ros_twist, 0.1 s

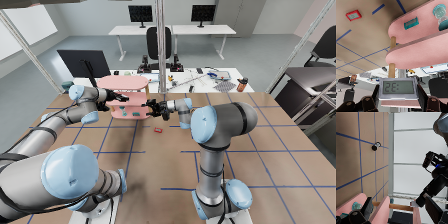R 473 118 296, -1 98 -21, -1 21 98, 88. L 553 255 342, 61 -45 -65, 56 83 -4, 63. Camera -123 -47 917, 68 0 -73, 0 -100 0

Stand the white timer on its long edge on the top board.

right_twist: {linear: {x: -0.001, y: -0.006, z: 0.005}, angular: {x: 0.00, y: 0.00, z: 0.00}}
right_gripper: {position: 0.087}
left_twist: {linear: {x: 0.030, y: 0.003, z: 0.033}, angular: {x: 0.04, y: 0.04, z: 0.36}}
left_gripper: {position: 0.023}
